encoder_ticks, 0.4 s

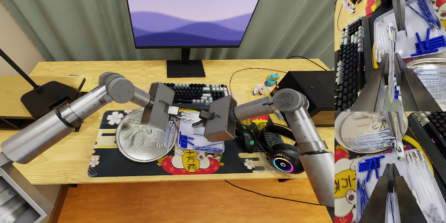R joints 141 -95 -97 -55 37 86 -60, 586 -40 57, 20 61 -77, 95 -31 1, 0. L joints -134 -90 142 -67 -57 61 69, 618 28 70, 14 -65 -74, -90 22 -37, 7. Camera 287 71 567, 58 0 -81, 1 -100 0
3647,966,946,1425,2470,3021,1367,0,520,1024,3667,1286,1404,2740,2829,7

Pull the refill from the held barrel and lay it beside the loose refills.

3645,966,946,1425,2470,3022,1367,0,501,1030,3749,1205,1514,2806,2695,0
